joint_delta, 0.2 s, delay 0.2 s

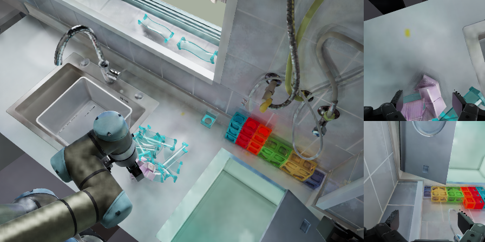R joints 44 -126 109 -96 -71 -42, 377 -285 628, 48 -3 -87, 1 100 -3, 88. L joints 74 -109 143 -124 -91 3, 310 256 284, 0 0 -100, 32 95 0, 75. Camera 166 -47 1156, 39 27 -88, 56 -83 0

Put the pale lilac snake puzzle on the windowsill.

L500508505488500499499
